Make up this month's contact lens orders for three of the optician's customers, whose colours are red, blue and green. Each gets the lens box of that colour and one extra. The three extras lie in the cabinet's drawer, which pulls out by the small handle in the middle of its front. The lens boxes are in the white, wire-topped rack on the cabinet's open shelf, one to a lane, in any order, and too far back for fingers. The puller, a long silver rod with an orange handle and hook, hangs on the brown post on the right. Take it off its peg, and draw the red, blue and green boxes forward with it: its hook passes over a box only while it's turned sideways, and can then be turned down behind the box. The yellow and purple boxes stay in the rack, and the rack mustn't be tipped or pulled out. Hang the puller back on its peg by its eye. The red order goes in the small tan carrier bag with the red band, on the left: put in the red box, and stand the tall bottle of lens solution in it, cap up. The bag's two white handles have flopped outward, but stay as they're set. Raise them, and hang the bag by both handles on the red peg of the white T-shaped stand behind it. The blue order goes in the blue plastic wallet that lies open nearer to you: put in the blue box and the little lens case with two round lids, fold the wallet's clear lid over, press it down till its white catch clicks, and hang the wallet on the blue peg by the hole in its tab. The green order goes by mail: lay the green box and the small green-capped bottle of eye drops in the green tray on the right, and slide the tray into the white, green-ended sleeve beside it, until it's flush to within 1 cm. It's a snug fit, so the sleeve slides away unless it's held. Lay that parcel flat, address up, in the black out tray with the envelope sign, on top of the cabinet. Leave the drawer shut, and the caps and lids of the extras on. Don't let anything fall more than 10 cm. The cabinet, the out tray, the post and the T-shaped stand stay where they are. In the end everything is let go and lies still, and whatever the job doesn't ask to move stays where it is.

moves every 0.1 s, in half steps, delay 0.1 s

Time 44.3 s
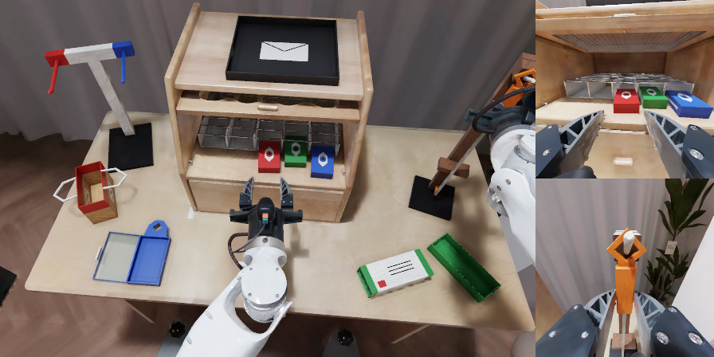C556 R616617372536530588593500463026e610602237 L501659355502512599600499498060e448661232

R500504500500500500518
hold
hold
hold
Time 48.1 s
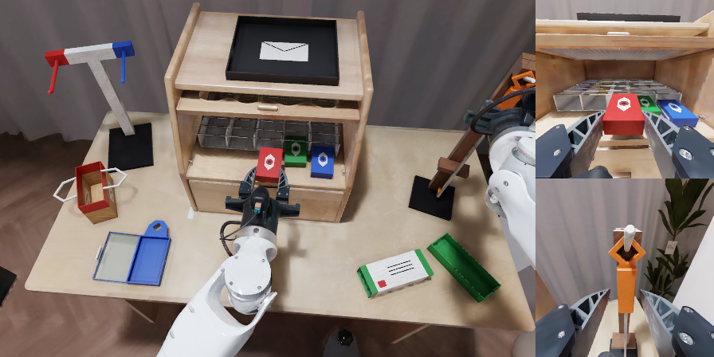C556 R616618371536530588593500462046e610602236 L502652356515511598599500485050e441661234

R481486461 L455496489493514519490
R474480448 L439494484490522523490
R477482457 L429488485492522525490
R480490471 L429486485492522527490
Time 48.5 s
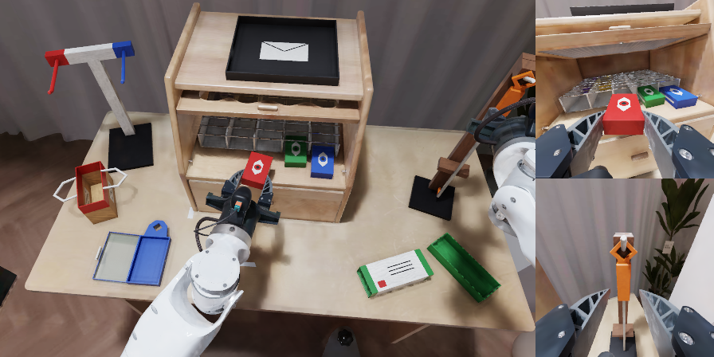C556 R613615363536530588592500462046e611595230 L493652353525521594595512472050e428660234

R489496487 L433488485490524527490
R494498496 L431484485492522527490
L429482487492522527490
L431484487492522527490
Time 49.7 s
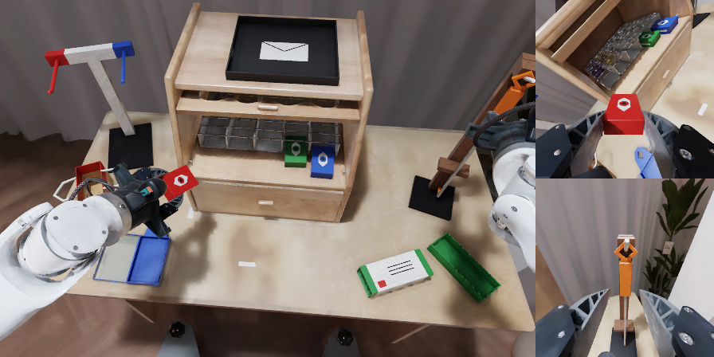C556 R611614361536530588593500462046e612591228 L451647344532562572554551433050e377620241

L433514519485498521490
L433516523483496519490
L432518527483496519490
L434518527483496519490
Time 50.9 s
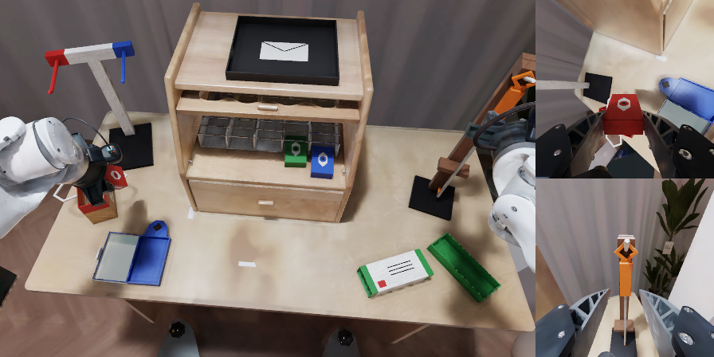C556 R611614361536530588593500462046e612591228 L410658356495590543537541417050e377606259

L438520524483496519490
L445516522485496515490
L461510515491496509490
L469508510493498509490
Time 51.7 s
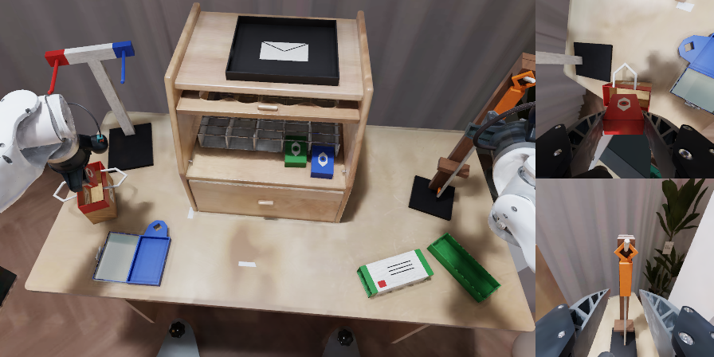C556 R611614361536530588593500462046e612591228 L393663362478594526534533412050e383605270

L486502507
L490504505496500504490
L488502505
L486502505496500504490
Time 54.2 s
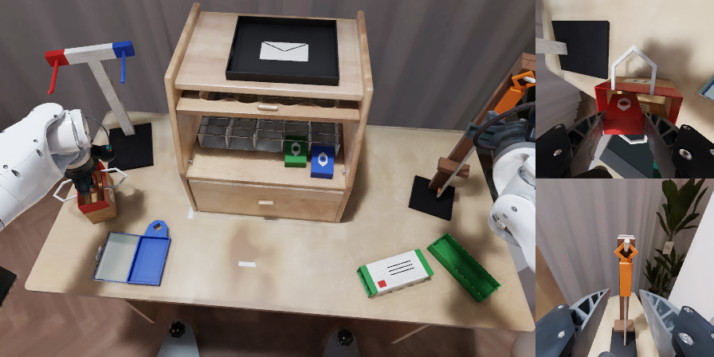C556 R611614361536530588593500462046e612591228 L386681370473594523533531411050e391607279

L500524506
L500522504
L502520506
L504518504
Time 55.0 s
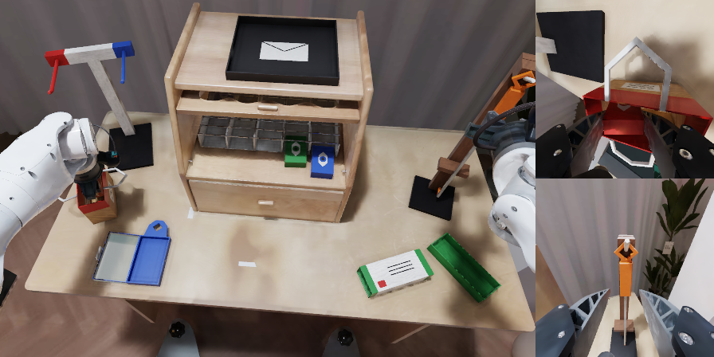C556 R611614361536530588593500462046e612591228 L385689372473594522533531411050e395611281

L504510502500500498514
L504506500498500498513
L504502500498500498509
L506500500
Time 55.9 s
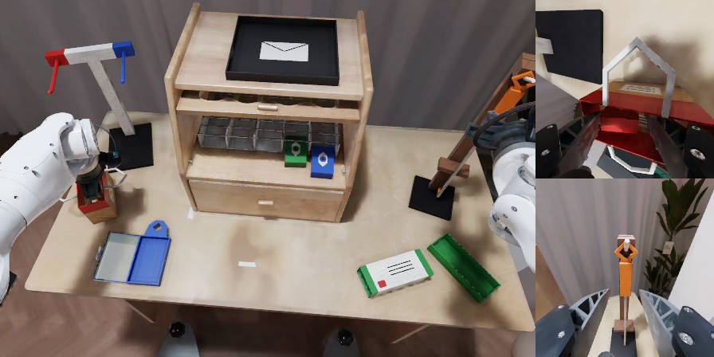C556 R611614361536530588593500462046e612591228 L385691372474594522533530411062e396611282

hold
L502490496
L502478494
L501454490
L501438486
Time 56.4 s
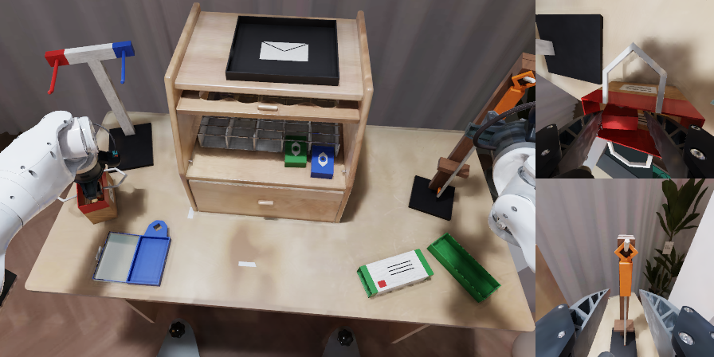C556 R611614361536530588593500462046e612591228 L386688371474594521534529410062e394610281

L511440483506504500500
L521446483508504497500
L541462479511508489500
L557470482517510485500
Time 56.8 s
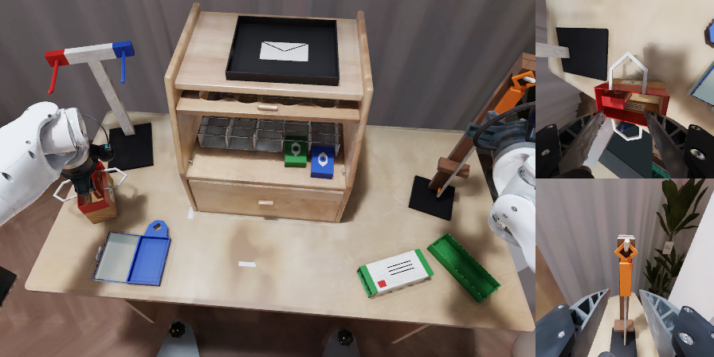C556 R611614361536530588593500462046e612591228 L389676367477594525533532411062e387606275

L561480478517512485500
L565480479519512483500
L563480478519512483500
L562480476519512483500
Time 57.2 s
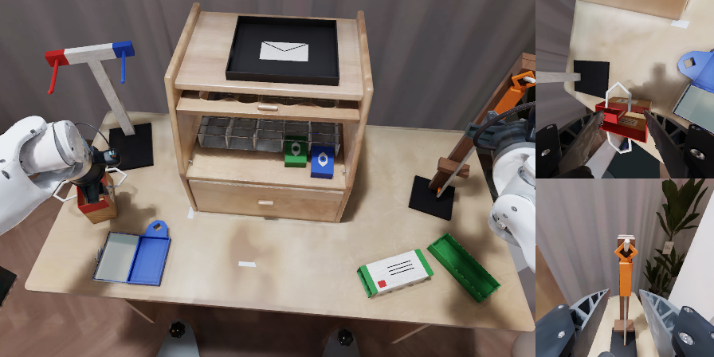C556 R611614361536530588593500462046e612591228 L402672363491592539531539413062e380606265

L562480476519512483500
L563480478517512483500
L563482478517510483500
L561482478519510483500
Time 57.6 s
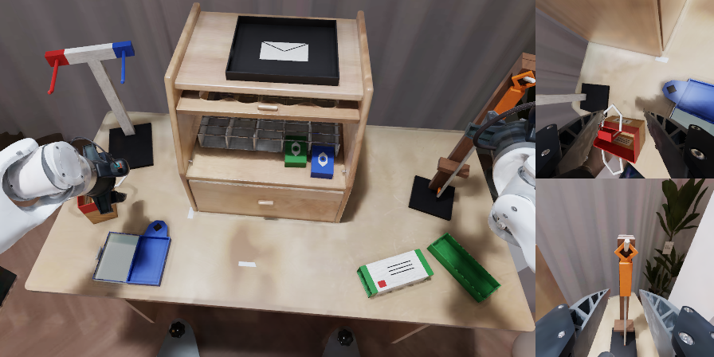C556 R611614361536530588593500462046e612591228 L416668359508586551530547417062e376605256

L563482478517510483500
L563482478517508483500
L563484482517506483500
L563486482513502483500e497510482
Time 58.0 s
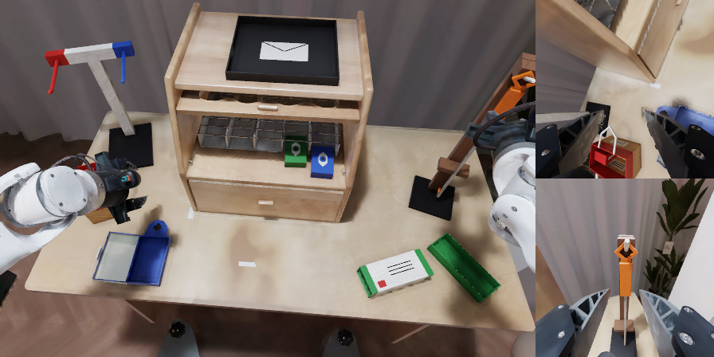C556 R611614361536530588593500462046e612591228 L429664355522576561532553421062e373604250

L565486483513500481500e501516488
L569486487513500479500
L569490489511498479500
L570490491510494477500
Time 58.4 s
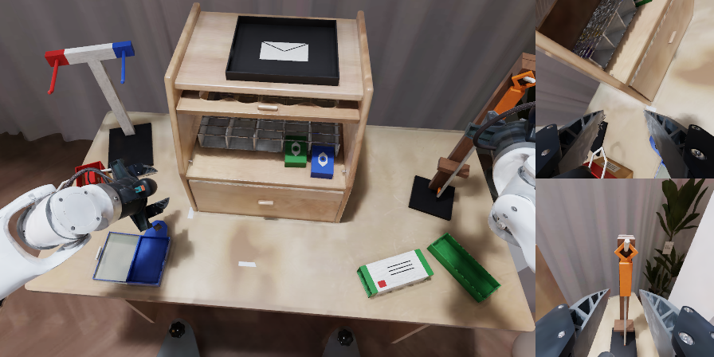C556 R611614361536530588593500462046e612591228 L443661352532566568540555427062e374607248

L570490491508492477500
L570492493506492477500
L570492497504490478500
L568494497504488478500
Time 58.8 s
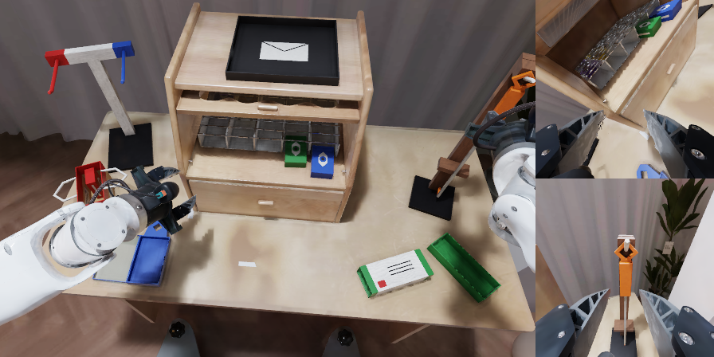C556 R611614361536530588593500462046e612591228 L457659351538556574554551433062e377615249

L570492497504488476500
L570494497502488478500
L568494497503486480500
L570494497503486480500e559576506
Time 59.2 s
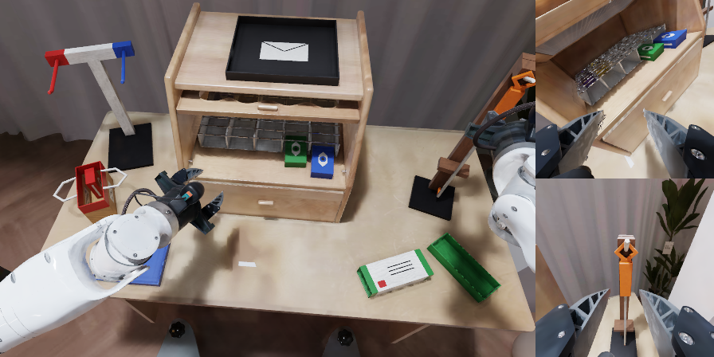C556 R611614361536530588593500462046e612591228 L472657352539547579568543441062e385628252

L570498497501486480500
L566496501499482480500
L566498499499482484500
L570500497497484484500
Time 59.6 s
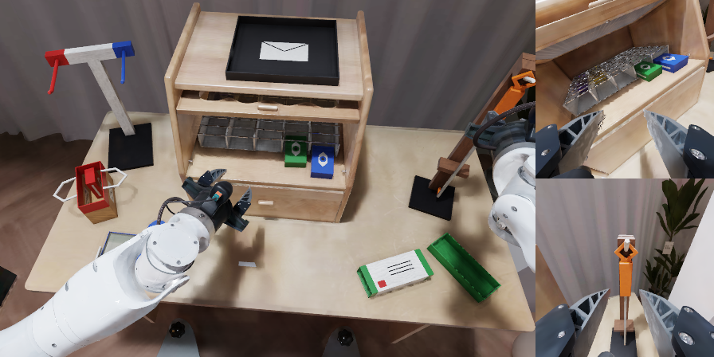C556 R611614361536530588593500462046e612591228 L486655352535541584580533450062e400643254

L568500499495482484500
L566500501495482486500
L568502499495482488500e593530512
L568502499493480488500e595522511
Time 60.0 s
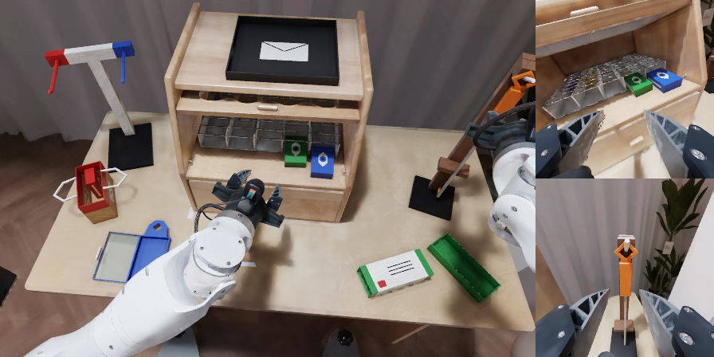C556 R611614361536530588593500462046e612591228 L500654352528539587590522461062e420653255

L570498501493482488500
L570500501493482488500
L566500501495480488500
L560500502495482490500
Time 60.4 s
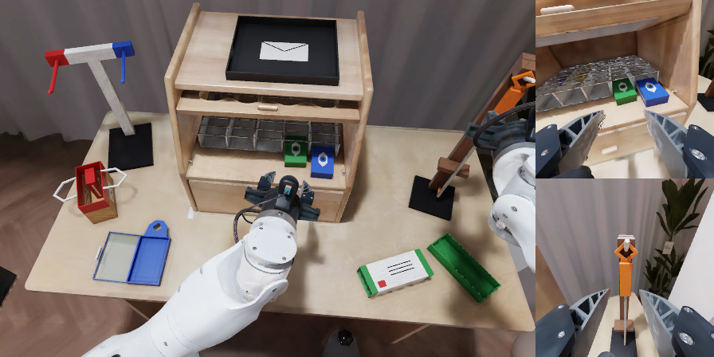C556 R611614361536530588593500462046e612591228 L514654352519541589596511474062e440656257

L540504501496490494500
L530500502498492494500
L528498502498490496500
L528498500498492496500e533488514
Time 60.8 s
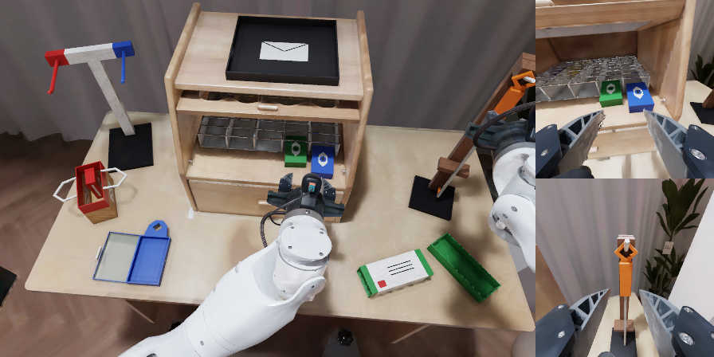C556 R611614361536530588593500462046e612591228 L523654352514543589598505483062e453656256

L522500500498494496500e521490515
L518498503500494498500
L514498501
L510500499500496500500
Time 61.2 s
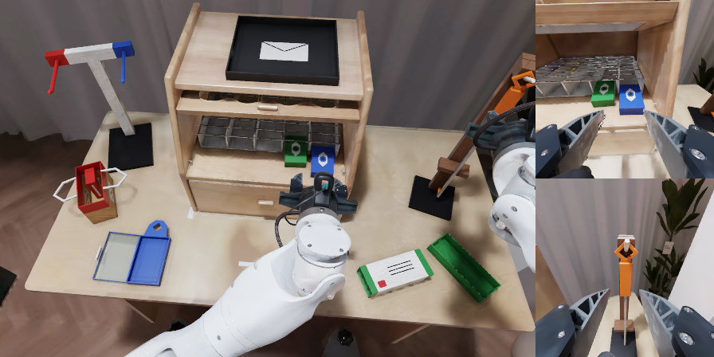C556 R611614361536530588593500462046e612591228 L528654353511544589599501487062e459654258

L510500501500496498500
L514498501498496498500
L512498501
L506498502
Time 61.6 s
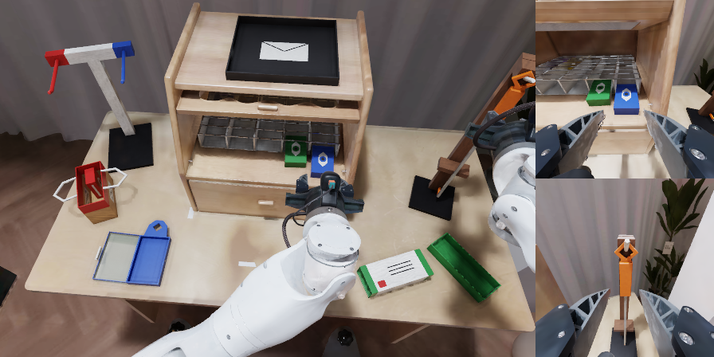C556 R611614361536530588593500462046e612591228 L531654353510545589599500489062e462653258

hold
hold
L496498500
L498498500
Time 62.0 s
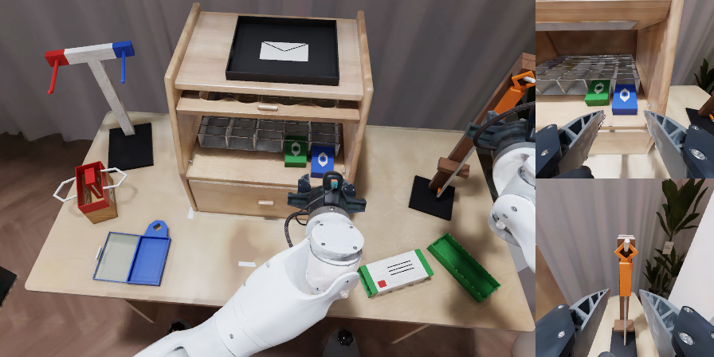C556 R611614361536530588593500462046e612591228 L531654353509545589599500490062e463652258

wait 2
L499504510
L499508520
L498518532
L499522540
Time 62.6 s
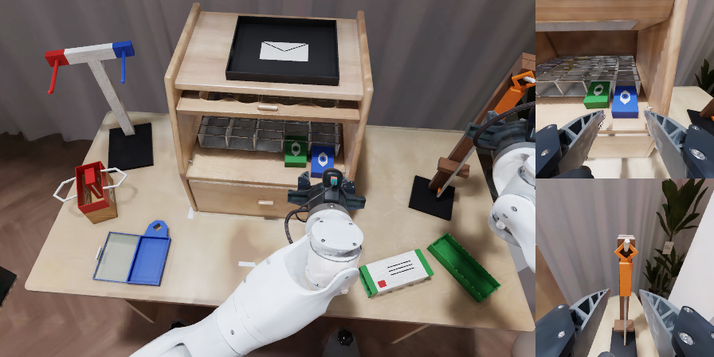C556 R611614361536530588593500462046e612591228 L531654355509544589599500490062e463652259

L499524542
L501524540e492486531
L502518528e492488525
L501512516
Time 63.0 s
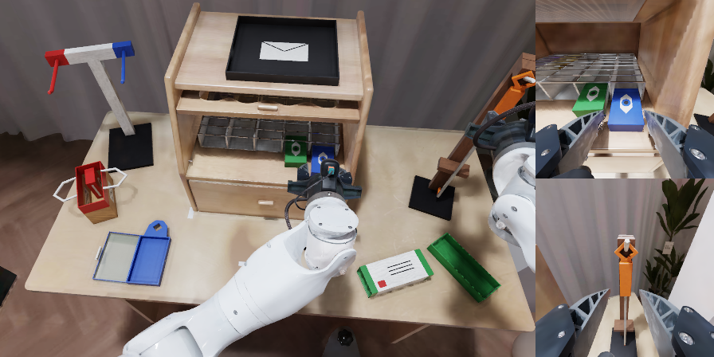C556 R611614361536530588593500462046e612591228 L531658363509545589600500490062e462649264

L502508506500502500478
L502504502500502500478
L500502500500502500488
L502502500500500500491
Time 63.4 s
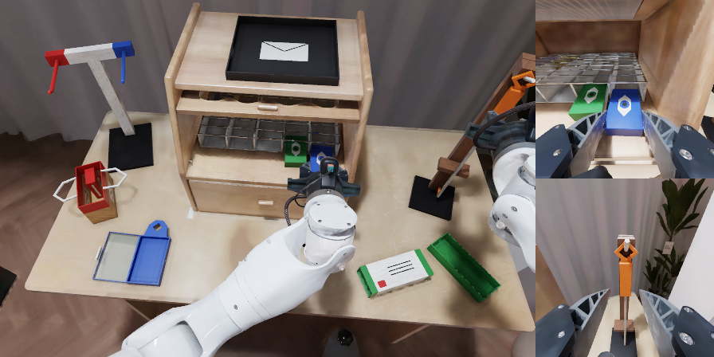C556 R611614361536530588593500462046e612591228 L532659365509544589599500490050e462649266

L502502500500500500491
L502502498500500500491
L499496492
L499490488
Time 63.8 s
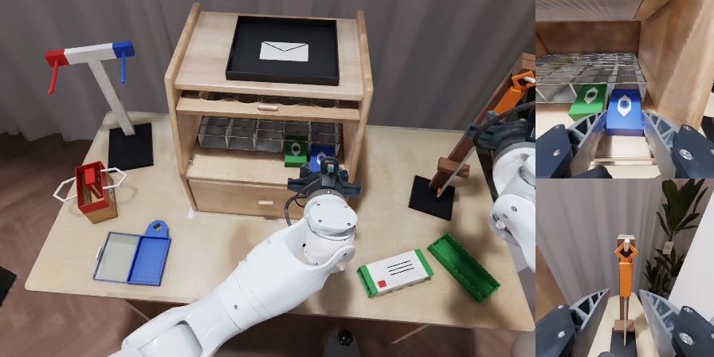C556 R611614361536530588593500462046e612591228 L532659365509544589599500490050e462649266

L496488470
L495490458500502500490
L498494466
L498480470500510500490
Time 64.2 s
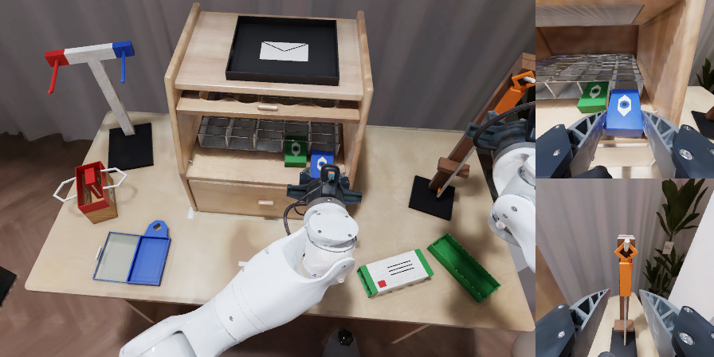C556 R611614361536530588593500462046e612591228 L531657359510544589599500489050e460651263

L498468466500518500490
L498468472500516498490e466506504
L499476482500512498490e473502510
L498484494
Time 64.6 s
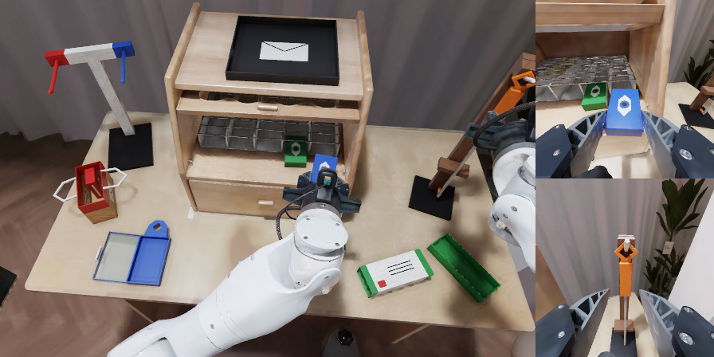C556 R611614361536530588593500462046e612591228 L531652353519545587598500478050e455653262

L500494498
hold
hold
hold
R490504499500498500514 L492496495504500502490
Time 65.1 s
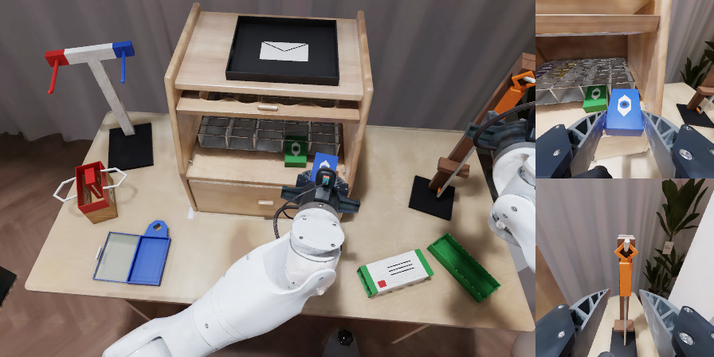C556 R611614361536530588593500462046e612591228 L531651352521544587597500477050e453653262

R480506495500498500514 L483492489510500501490
R457512491498496500507 L466490478516498503490
R441516490498494500500 L454488469523500506490
R431520491496492500500 L448494468516500505490
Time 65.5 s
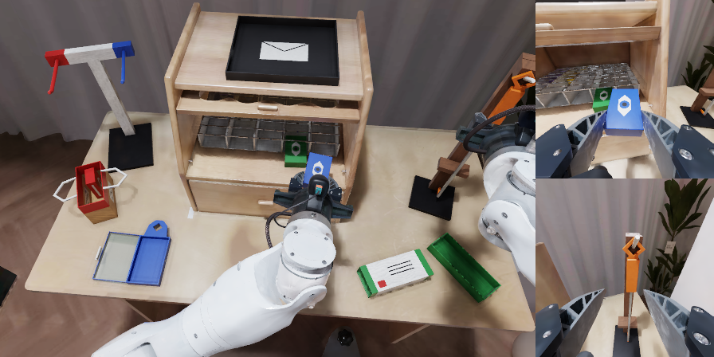C556 R605615360534530589593500464059e612592228 L525649350519536591597505478050e447654261

R431520489496494500500 L446502470510498503490
R431518489498494500500 L442512476502496502490
R429518489498492500500 L442524478496496500490
R431520489498492500500 L439524482494494498490
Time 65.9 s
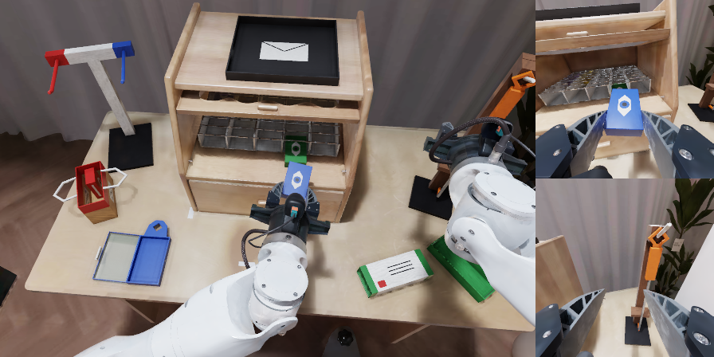C556 R592619357531532590595499468059e611597231 L514650344518532593597508479050e435657256

R431520489498492500500 L439524482492494499490
R431522491496494500500 L439522482494496498490
R431522491496494502500 L437524482494496498490
R429520493498492502500 L439526482492494499490
